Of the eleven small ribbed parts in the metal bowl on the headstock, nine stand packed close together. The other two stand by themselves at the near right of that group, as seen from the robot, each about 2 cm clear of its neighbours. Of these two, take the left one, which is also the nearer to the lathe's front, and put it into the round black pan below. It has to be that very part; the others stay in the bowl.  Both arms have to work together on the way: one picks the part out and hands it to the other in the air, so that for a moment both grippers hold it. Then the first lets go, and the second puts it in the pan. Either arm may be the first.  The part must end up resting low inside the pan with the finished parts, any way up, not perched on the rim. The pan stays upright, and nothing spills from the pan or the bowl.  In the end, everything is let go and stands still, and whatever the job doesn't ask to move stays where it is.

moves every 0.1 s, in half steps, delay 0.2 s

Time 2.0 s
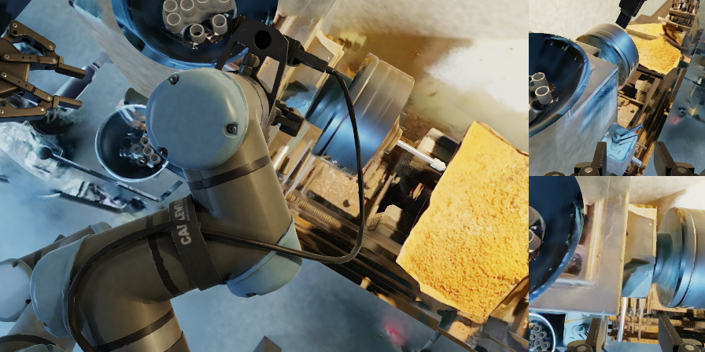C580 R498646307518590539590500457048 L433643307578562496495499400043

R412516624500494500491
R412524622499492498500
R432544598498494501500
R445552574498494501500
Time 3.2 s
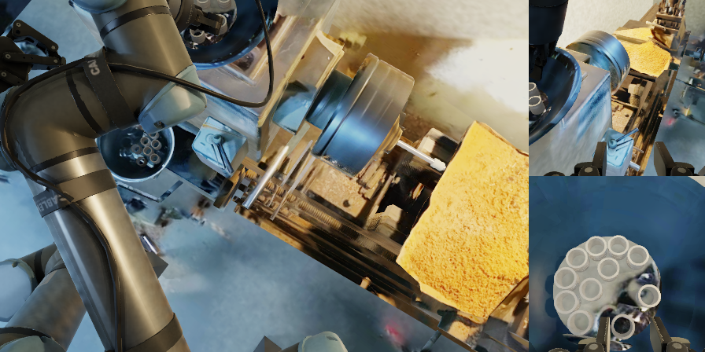C580 R472657343515591539593500463037 L434643306579560492490500401043

R496514501
R492526503
R492536503
R497530502
R500528500
R502522499
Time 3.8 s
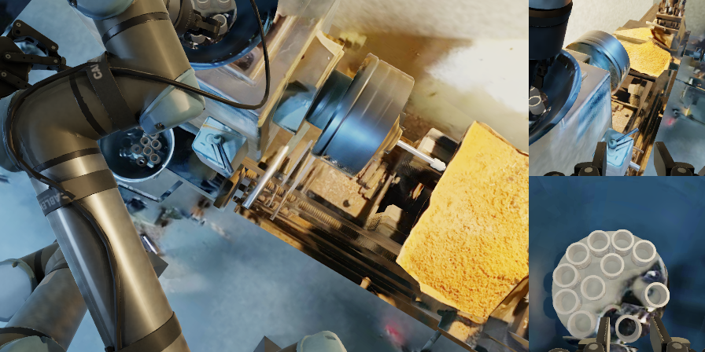C580 R471662343515591539593500463037 L434643306579560492490500401043

R502516499
R502512499
R502506499
R502504499
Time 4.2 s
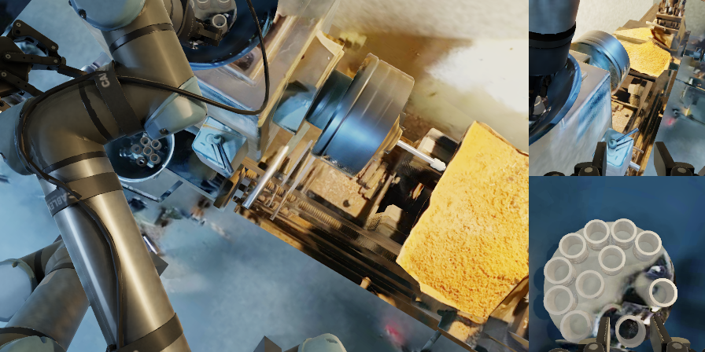C580 R471666343515591539593500463037 L434643306579560492490500401043

R502500499500500500463
R500498500500500500463
R500496500500500500464
R500498500500500500475
